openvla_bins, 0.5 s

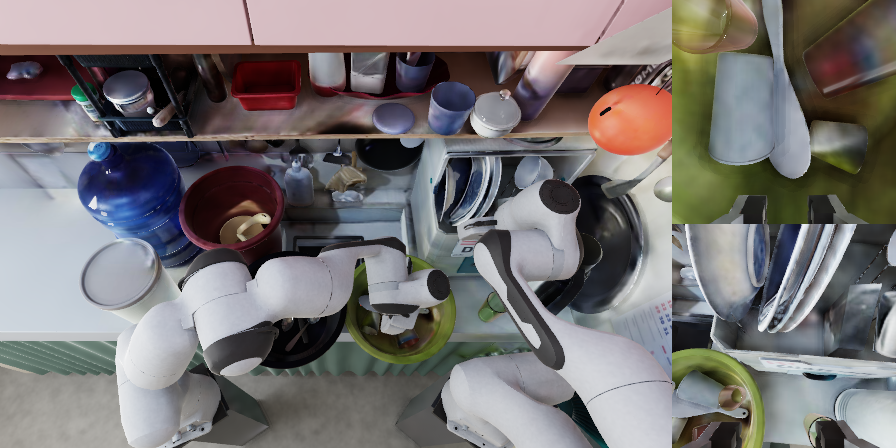R 378 24 950, -2 25 97, 100 -8 4, 39. L 143 215 1134, -31 28 91, -21 91 -35, 22. Camera 1233, 0 -51 -86

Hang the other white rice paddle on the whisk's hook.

128 128 128 128 128 128 126 137 152 164 139 154 103 71
